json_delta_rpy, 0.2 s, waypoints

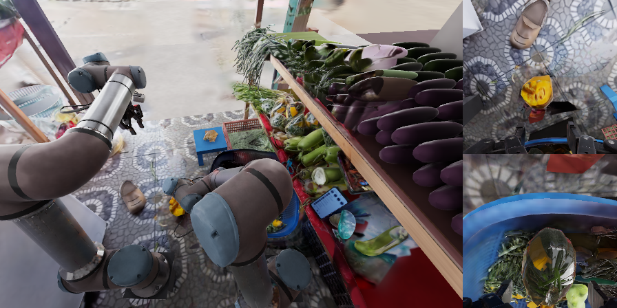R 319 -6 268, 15 -65 -75, 98 22 0, 88. L 533 387 551, -19 -25 -95, 95 -28 -12, 52. Camera -111 -40 1163, 64 -1 -77, 2 -100 3

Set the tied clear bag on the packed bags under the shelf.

{"right": {"position": {"x": 3.8, "y": -15.9, "z": -18.2}, "rotation": {"roll": -0.4, "pitch": 0.1, "yaw": 0.3}}, "left": {"position": {"x": -0.1, "y": 0.0, "z": 0.0}, "grip": 0.60}}
